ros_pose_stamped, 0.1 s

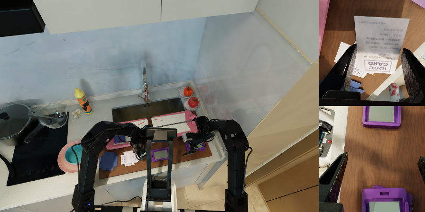R 319 -125 69, -18 72 -67, 97 25 1, 86. L 268 117 63, -1 0 -100, -79 -62 1, 52. Camera -104 2 1071, 57 1 -82, 4 -100 1
right_pose: {position: {x: 0.3193, y: -0.1247, z: 0.0685}, orientation: {x: -0.559, y: -0.722, z: -0.251, w: 0.320}}
right_gripper: {position: 0.0863}
left_pose: {position: {x: 0.2685, y: 0.1168, z: 0.0635}, orientation: {x: 0.899, y: -0.438, z: -0.003, w: 0.003}}
left_gripper: {position: 0.0521}

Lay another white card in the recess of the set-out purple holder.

right_pose: {position: {x: 0.3182, y: -0.1228, z: 0.0685}, orientation: {x: -0.557, y: -0.724, z: -0.250, w: 0.321}}
right_gripper: {position: 0.0859}
left_pose: {position: {x: 0.2740, y: 0.0791, z: 0.0625}, orientation: {x: 0.872, y: -0.489, z: -0.003, w: 0.003}}
left_gripper: {position: 0.0413}
